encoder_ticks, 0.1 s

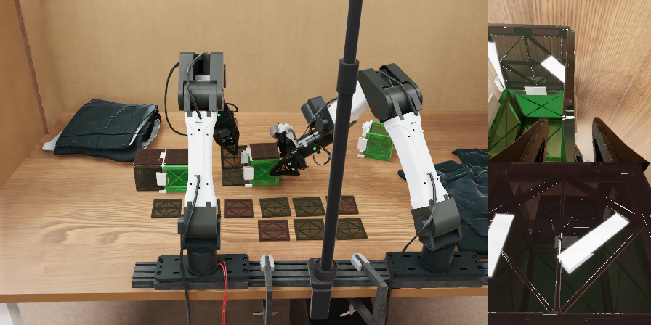R joints 26 132 83 -10 -52 -54, 388 80 41, -6 84 -53, 100 7 1, 77. L joints -2 124 98 -62 20 -96, 420 183 77, 3 -34 -94, 100 8 0, 33. Camera -862 171 862, 84 -1 -54, -1 -100 0
2347,3548,2988,1932,1453,1438,77,2024,3458,3163,1339,2271,950,33

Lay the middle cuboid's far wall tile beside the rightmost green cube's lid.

2347,3548,2988,1932,1453,1438,67,2022,3461,3171,1334,2267,955,0
